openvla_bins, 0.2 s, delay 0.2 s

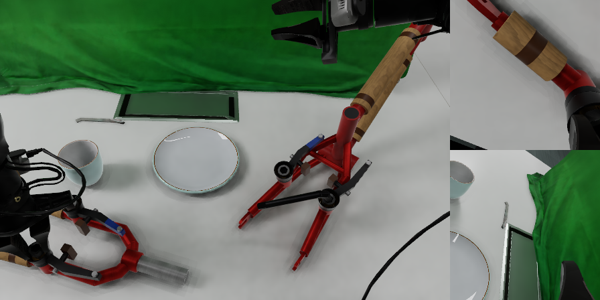R 84 -195 488, -91 1 42, 3 -100 9, 34. L -281 141 477, -4 74 68, 88 -29 36, 20. Camera 536, 3 -67 -75

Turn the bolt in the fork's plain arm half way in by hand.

128 128 128 128 128 128 87 128 128 128 124 185 179 37
